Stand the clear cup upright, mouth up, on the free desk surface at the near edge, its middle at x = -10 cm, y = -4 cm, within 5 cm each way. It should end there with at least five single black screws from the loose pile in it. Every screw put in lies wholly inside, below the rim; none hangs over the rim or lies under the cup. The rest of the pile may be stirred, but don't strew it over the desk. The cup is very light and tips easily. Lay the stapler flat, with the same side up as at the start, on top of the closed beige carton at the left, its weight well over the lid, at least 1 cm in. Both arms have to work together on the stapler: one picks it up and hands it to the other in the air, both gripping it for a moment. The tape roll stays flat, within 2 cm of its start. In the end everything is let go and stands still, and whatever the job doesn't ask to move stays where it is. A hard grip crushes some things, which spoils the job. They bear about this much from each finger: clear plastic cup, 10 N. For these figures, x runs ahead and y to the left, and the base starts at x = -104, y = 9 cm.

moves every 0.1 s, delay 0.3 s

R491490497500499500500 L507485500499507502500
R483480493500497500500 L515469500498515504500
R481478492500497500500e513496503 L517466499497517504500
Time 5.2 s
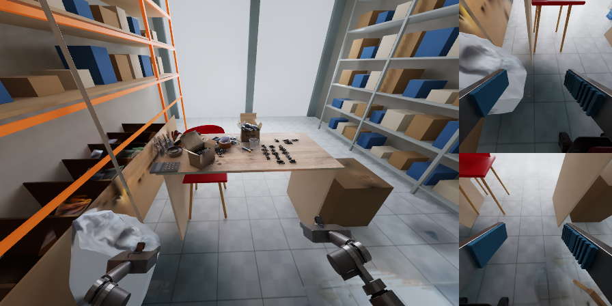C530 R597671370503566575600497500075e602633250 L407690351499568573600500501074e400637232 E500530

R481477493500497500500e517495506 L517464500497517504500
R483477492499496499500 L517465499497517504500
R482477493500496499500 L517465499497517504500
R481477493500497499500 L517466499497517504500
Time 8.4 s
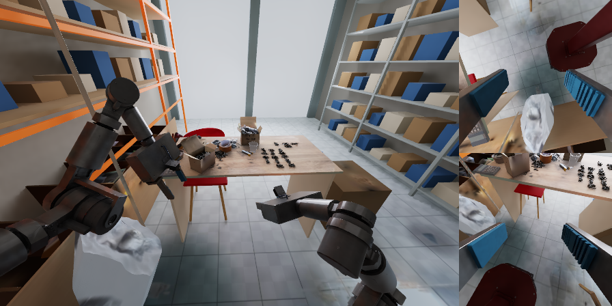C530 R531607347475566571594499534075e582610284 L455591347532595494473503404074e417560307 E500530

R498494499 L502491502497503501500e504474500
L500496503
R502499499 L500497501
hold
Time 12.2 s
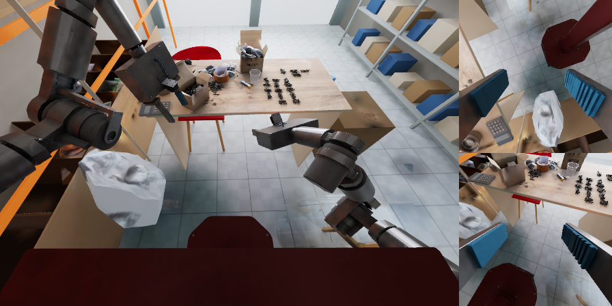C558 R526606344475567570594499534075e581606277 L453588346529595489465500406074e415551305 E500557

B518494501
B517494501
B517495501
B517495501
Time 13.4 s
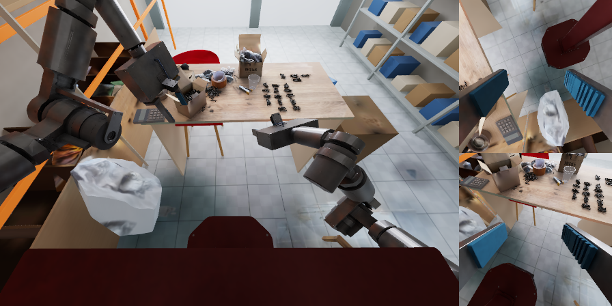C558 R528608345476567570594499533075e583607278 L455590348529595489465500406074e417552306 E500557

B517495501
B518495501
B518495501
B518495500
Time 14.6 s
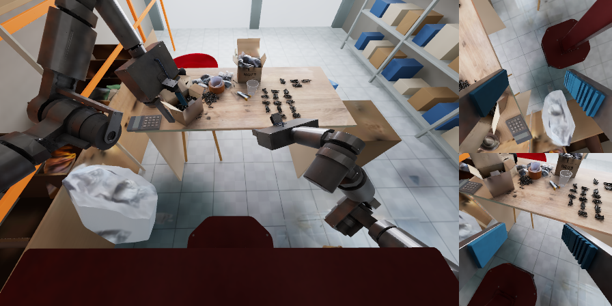C557 R532607346474567570593499536075e589606280 L459589346529595490467500406074e422552304 E500557

B517495500
B517495501
B517494501
B517494501
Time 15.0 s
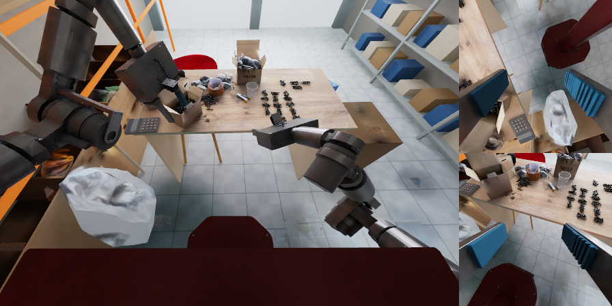C557 R530606347475567570594499535075e586605280 L457587348529595489466500406074e419550306 E500557

B518494501
B518495501
B518495500
B517495500
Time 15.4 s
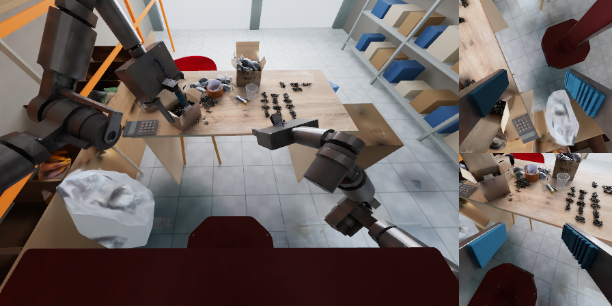C557 R532604345475567570594499534075e588603279 L460586347529595489465500406074e422549306 E500557

B517495501
B517495501
B518495501
B518494501
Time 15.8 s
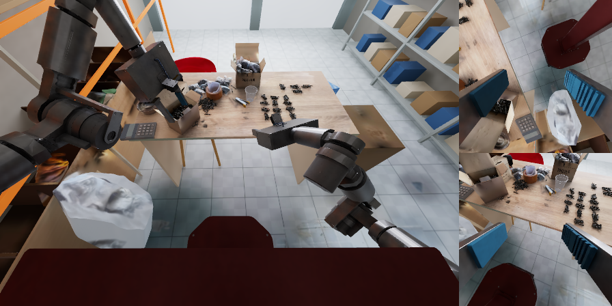C557 R531605346474567570593499536075e588605280 L458587347529595490467500406074e421550305 E500557

B518494501
B518494501
B517495500
B517495500
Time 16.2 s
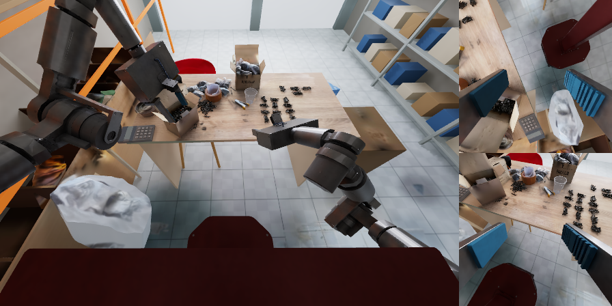C557 R533607347474567570593499536075e590607281 L461589348529595490467500406074e424552306 E500557

B517495501
B517495501
B518495501
B518495501
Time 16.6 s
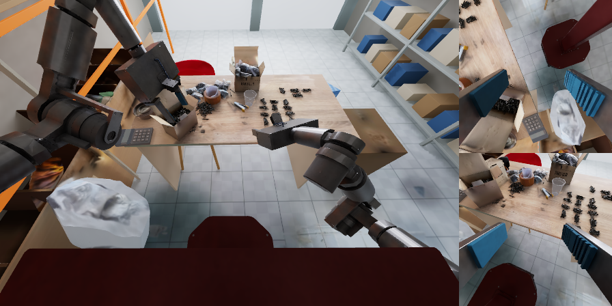C558 R531605346475567570594499535075e587604279 L459587347529595489466500406074e421549305 E500557

B518494501
B517494500
B517494501
B517495501
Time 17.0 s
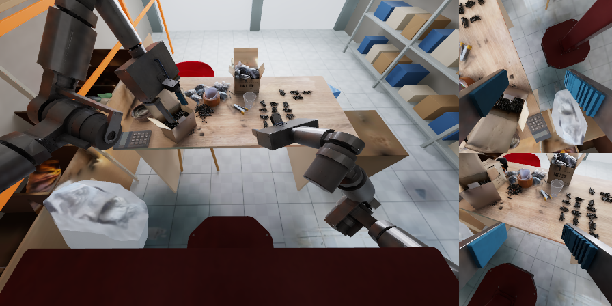C557 R528608347474567570594499535075e585607281 L456589348529595490466500406074e419552306 E500557

B518495501
B518495501
B518495501
B517495501
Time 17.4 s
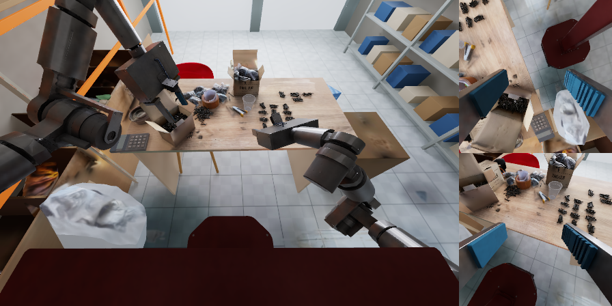C558 R530607343475567570594499535075e586606276 L457588344529595489466500406074e420551303 E500557

B517495501
B517494500
B517494500
B518494501
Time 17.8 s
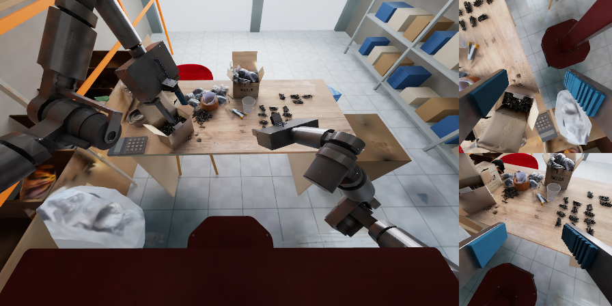C557 R531606351473567570593499536075e589605285 L459587351529595490467500405074e422550309 E500557

B518495501
B518495501
B518495501
B517495501
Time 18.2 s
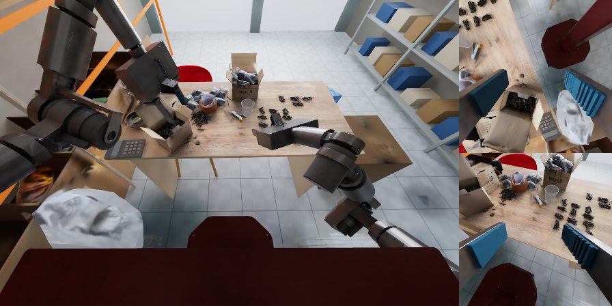C558 R530608347474567570593499535075e587607281 L458589347529595490467500406074e421552305 E500557

B517495501
B517495501
B517494500
B518494500
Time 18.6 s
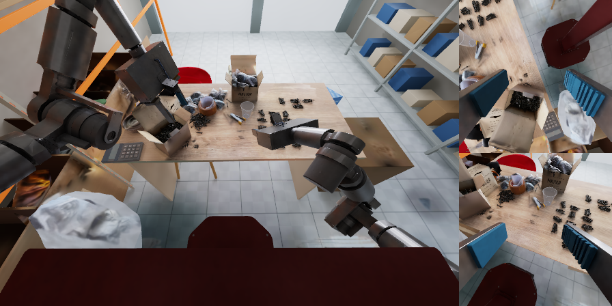C557 R530607347474567570593499536075e588606281 L458588347529595490467500406074e421551305 E500557

B518494501
B518495501
B518495501
B517495501
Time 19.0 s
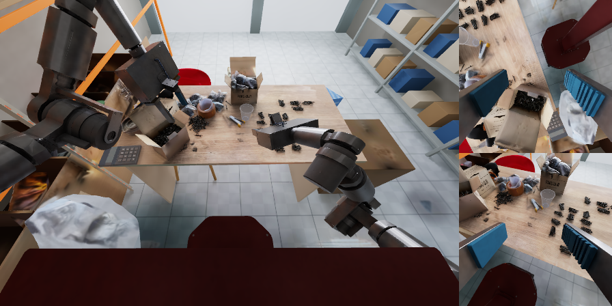C557 R533607347474567570593499536075e590606281 L461588347529595490467500406074e424551305 E500557

B517495501
B517495501
B517495501
B518494501
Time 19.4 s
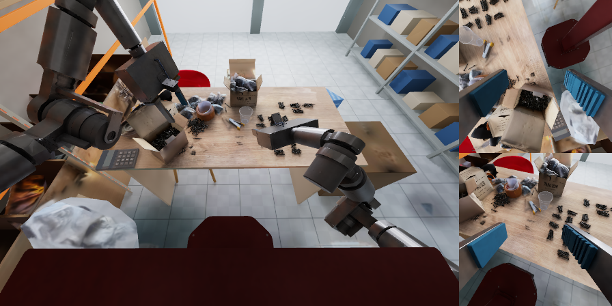C557 R529608348474567570593499536075e586607283 L457589348529595490467500405074e419552306 E500557

B518494501
B518494501
B518495501
B517495500
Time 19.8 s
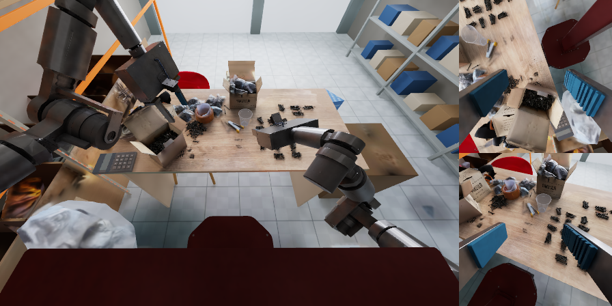C557 R530604349474567570593499535075e587603283 L458586350529595490467500406074e421548308 E500557

B517495500
B517495501
B517495501
B518494501
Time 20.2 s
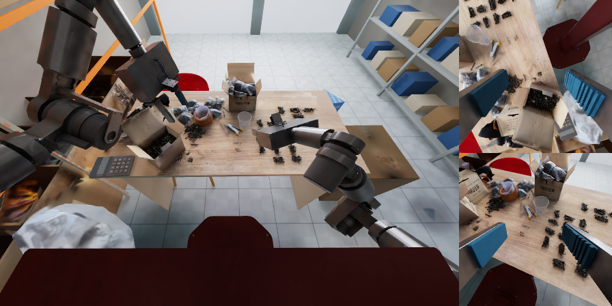C558 R531608345475567570594499534075e587608278 L459590346529595489466500406074e421553305 E500557

B518494501
B518494501
B518495500
B517495500
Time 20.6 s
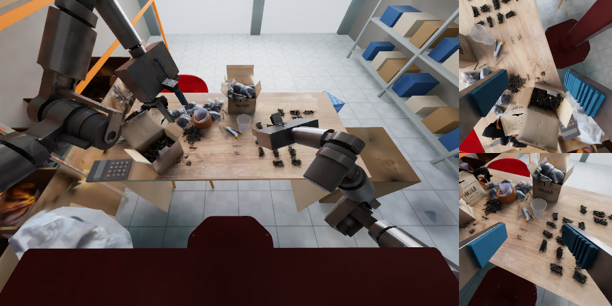C557 R534605346475567570594499535075e590604279 L461586347529595489466500406074e424549305 E500557

B517495501
B517495501
B518495501
B518495501
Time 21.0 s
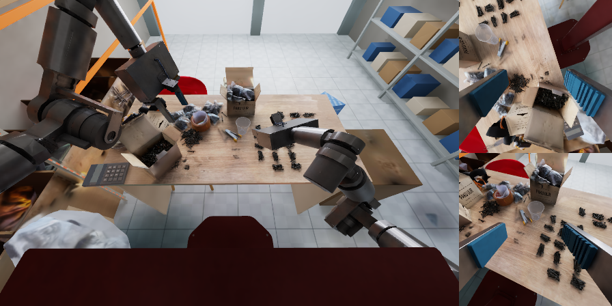C557 R531607349474567570594499535075e588606283 L459588350529595490466500406074e421551308 E500557

B518494501
B517494501
B517494501
B517495501
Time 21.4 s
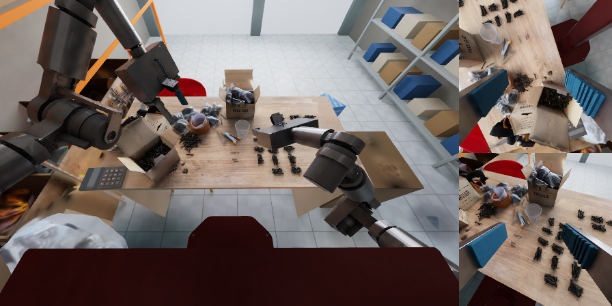C558 R532607346474567570593499536075e589606281 L459588347529595490467500406074e422551305 E500557

B518495501
B518495501
B518495500
B517494500
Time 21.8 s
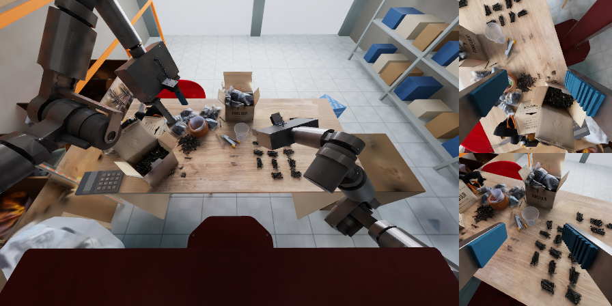C557 R532609348474567570593499536075e590608283 L460590348529595490467500405074e423553306 E500557

B517494501
B517494501
B518495501
B518495501
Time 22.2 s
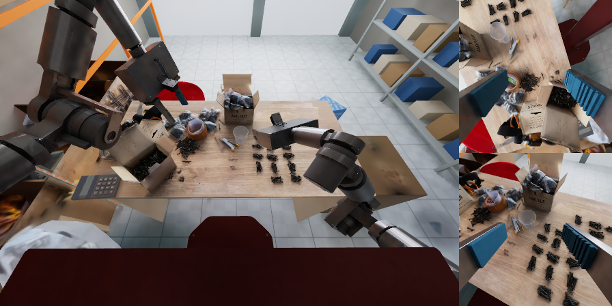C558 R533606345474567570594499535075e590605279 L461587346529595490466500406074e423550305 E500557

B518495501
B517495501
B517495501
B517495500
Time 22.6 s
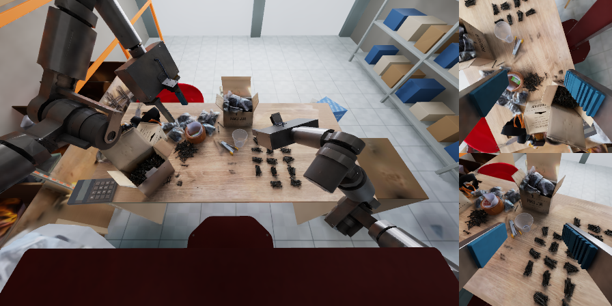C557 R527607349474567570594499535075e584606283 L455589350529595490466500406074e417552309 E500557

B517495501
B518494501
B518494501
B518494501
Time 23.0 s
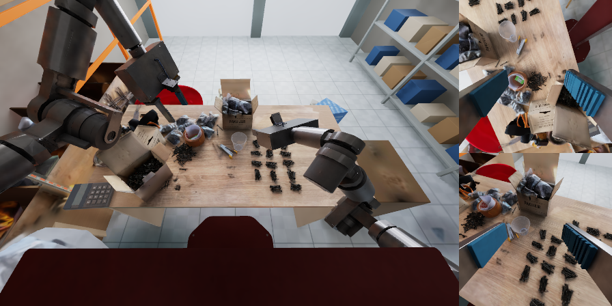C557 R537606348474567570593499536075e594606282 L464588348529595490467500406074e427551306 E500557

B518495500
B517495501
B517495501
B517495501
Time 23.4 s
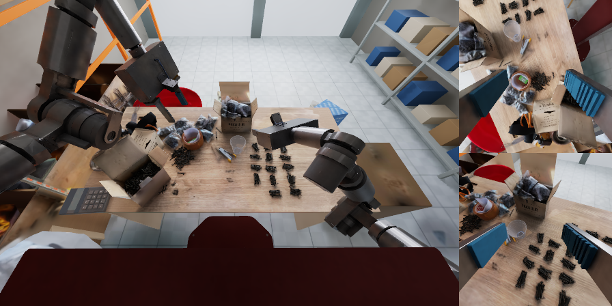C558 R531607346475567570594499534075e587606279 L459588348529595489465500406074e421551306 E500557

B513496500
B508497500
hold
hold
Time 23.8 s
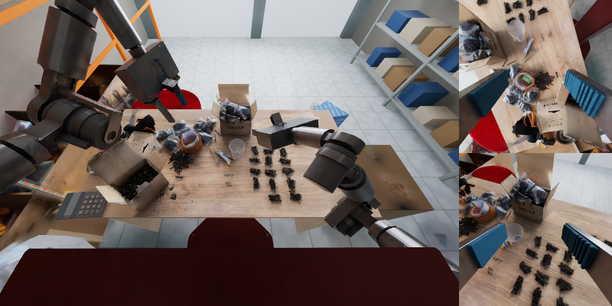C557 R529607344475567570594499535075e585606277 L457589346529595489466500406074e419551303 E500557

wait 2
R498501502e501499501
R491505505503500500500e507499501
R483512507506499500500e514499500
R477522506506497500500e520499499
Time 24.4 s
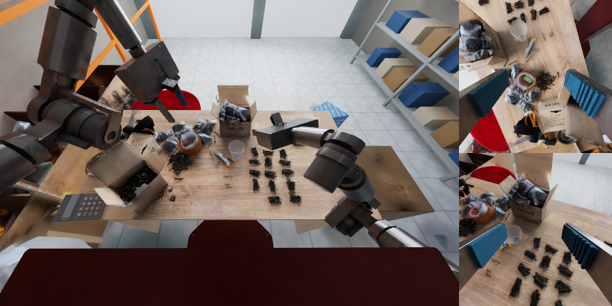C558 R530606345474567570594500535075e589605278 L458587346529595490466500406074e421550304 E500557

R474534501505495501500e523498498
R474544494504493501500e526498497
R478553487501492500500e524498497
R484552482498492500500e520498496
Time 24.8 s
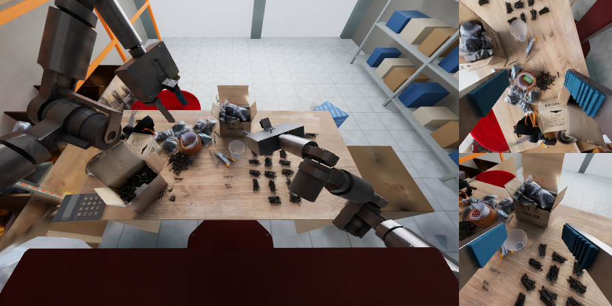C558 R520615347470560574592498539075e595604278 L458587346529595490466500406074e421550304 E500557

R491546481497493500500e516499496
R496529487498496500500e511499498
R499511495e504499500
hold
